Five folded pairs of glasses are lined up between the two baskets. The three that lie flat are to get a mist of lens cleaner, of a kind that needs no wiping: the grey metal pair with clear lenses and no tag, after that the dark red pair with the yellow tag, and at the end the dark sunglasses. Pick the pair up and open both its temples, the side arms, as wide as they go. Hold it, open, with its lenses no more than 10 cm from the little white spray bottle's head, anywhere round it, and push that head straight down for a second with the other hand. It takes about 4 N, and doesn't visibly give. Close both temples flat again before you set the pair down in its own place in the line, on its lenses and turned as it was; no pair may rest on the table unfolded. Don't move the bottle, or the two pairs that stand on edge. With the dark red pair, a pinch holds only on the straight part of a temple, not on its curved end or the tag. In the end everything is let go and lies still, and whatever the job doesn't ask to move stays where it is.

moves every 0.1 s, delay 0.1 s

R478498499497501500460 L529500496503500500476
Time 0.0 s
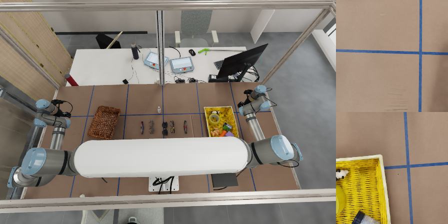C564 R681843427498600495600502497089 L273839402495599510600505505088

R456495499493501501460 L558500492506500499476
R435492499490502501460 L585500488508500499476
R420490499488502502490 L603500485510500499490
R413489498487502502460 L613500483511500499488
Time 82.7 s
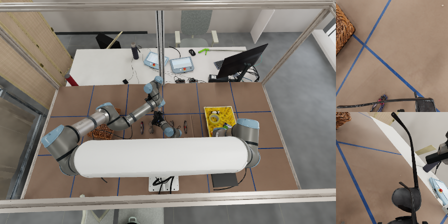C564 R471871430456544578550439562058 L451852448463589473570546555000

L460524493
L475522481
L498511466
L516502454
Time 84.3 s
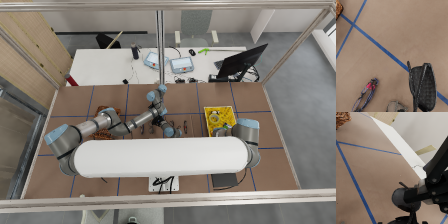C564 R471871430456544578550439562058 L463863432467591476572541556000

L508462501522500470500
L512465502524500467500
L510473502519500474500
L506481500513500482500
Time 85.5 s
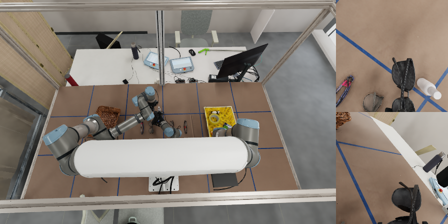C564 R471871430457544579550439562058 L466852433499600502579500561000

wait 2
R512500484499503503490
R523499468498505505490
R533499452495513513490
R540498442493520521490
R543498436491525527490
R544499433490529531490
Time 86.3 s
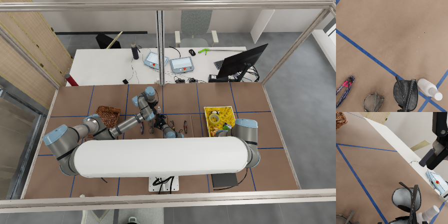C564 R479870418461543581564449558058 L466852433499600501579500561000

R543505432489531534490
R542510431489532535490
R536526438489532535490
R531539445489532535490
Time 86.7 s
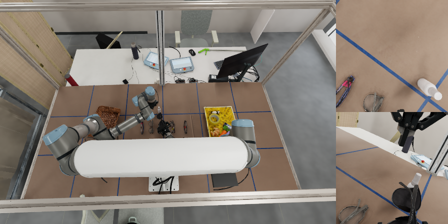C564 R490872402471542586588476541058 L466852433499600501579500561000

R523548459492524527490
R516553471495516518490
R510549482497509510490
R506544489499505505490
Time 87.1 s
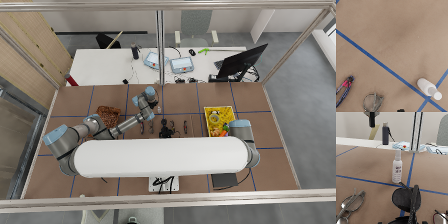C564 R496884393479543588597497524058 L466852433499600501579500561000

R502532494499502503490
R500524497
R500517499
R500513499
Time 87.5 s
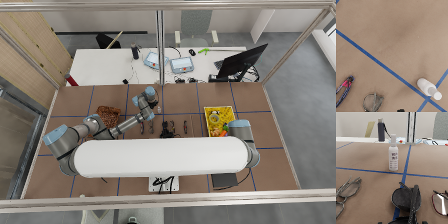C564 R496891392480543588597500523058 L466852433499600501579500561000

R499508499
R499505499
R499503499
hold
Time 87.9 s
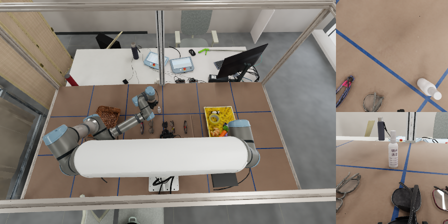C564 R496893392480543588597500523058 L466852433499600502579500561000

hold
hold
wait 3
R500501500500500500515 L491496500500500500540
R500501500500500499515 L482493500500500500540
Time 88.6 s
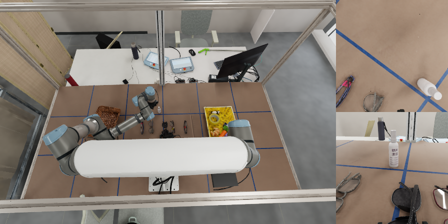C564 R496893392479543588597500523058 L466852433499600502579500561000

R500501500500500499515 L473489500500500500540
R501501500500500499515 L468487500500500500540
R502485495495500499512 L465486500500500500540
R502469491490500498500 L464485500500500500540
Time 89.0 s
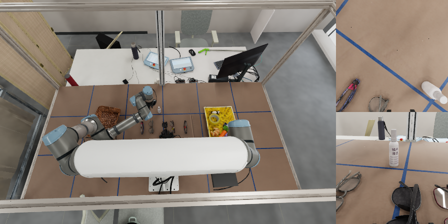C564 R496894391480544588597500523072 L460849433499600501579500561040

R505460478480500496500 L463485500500500500530
R509457467472500494500 L463485500500500500530
R513463455466501493500 L463485500500500500521
R517471446463501492500 L463485500500500500507
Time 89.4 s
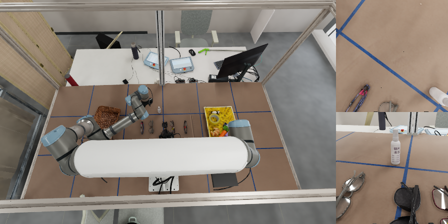C564 R496885385481559578597500523072 L451846432499600501579500561069

R516480456471501494500 L472488500
R513487468480501496500 L481492500
R509492482489501498500 L489495500
R505495492495501499500 L494497500
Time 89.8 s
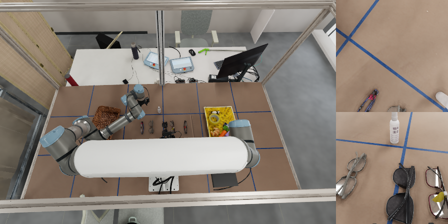C564 R499881375485576563597500523072 L444843432499600501579500561070

R503497497 L498499500
R502498500
R502499501
R501500502 L502501500
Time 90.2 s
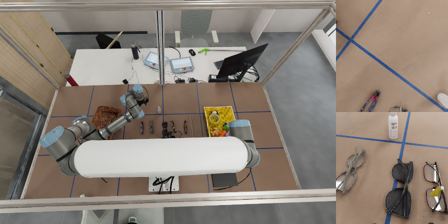C564 R500880374486578561597500522072 L443843432499600501579500561070

L502501500
L502501500
L502501500
L502500500
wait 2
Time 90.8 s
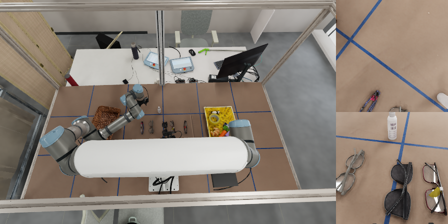C564 R500880374486578562598500522072 L444843432499600502579500561070

hold
hold
hold
hold
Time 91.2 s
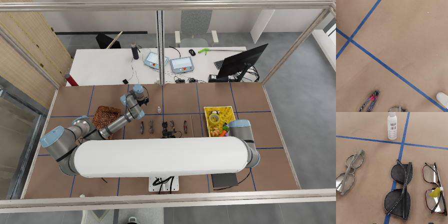C564 R500880375486577562598500522072 L444843432499600502579500561070

hold
hold
hold
hold
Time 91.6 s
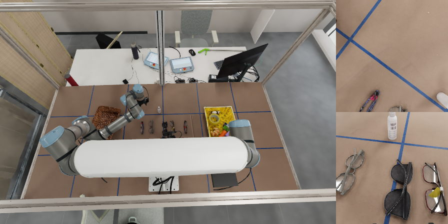C564 R500880375486577562598500522072 L444843432499600501579500561070

hold
hold
hold
hold
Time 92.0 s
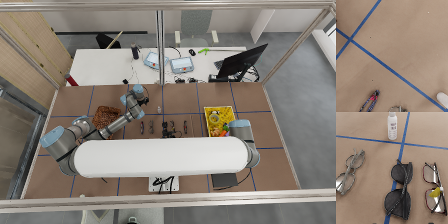C564 R500880374486578562598500522072 L444843432499600501579500561070

done
